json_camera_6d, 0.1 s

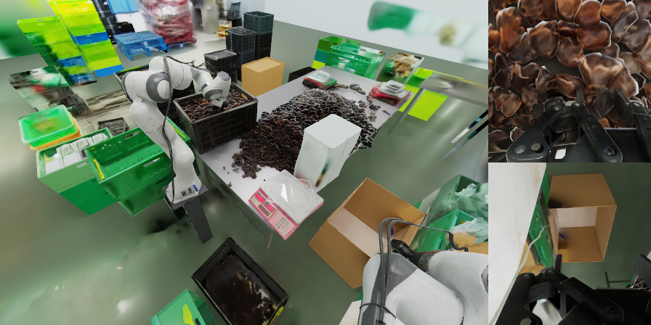R 493 297 532, 37 37 85, -60 -60 52, 87. L -186 -387 1323, -22 27 94, 89 -34 31, 41. Camera 994, 0 -67 -74
{"right": {"position": [0.493, 0.297, 0.532], "rotation": [-0.706, 0.708, 0.001, -0.605, -0.604, 0.519], "gripper": 0.087}, "left": {"position": [-0.186, -0.387, 1.323], "rotation": [-0.407, -0.898, 0.166, 0.886, -0.345, 0.309], "gripper": 0.041}}

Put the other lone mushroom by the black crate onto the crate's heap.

{"right": {"position": [0.493, 0.297, 0.532], "rotation": [-0.706, 0.708, 0.002, -0.605, -0.604, 0.519], "gripper": 0.087}, "left": {"position": [-0.186, -0.387, 1.324], "rotation": [-0.407, -0.898, 0.166, 0.886, -0.345, 0.309], "gripper": 0.050}}
